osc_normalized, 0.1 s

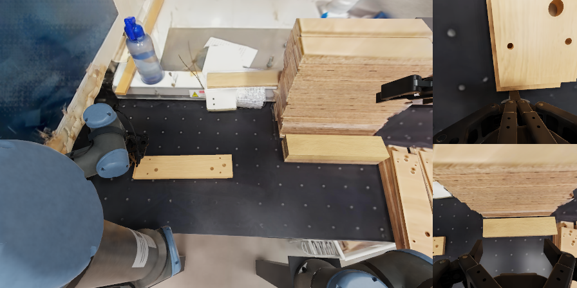R 379 -364 423, 48 -2 -87, -1 -100 1, 88. L 384 366 23, 0 9 -100, -100 0 0, 0. Camera 78 4 742, 48 4 -87, 5 -100 -1

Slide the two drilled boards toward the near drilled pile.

[0.000, 0.000, 0.000, 0.000, 0.000, 0.000, -1.00, 0.026, -0.030, 0.002, -0.019, 0.006, -0.018, 1.00]
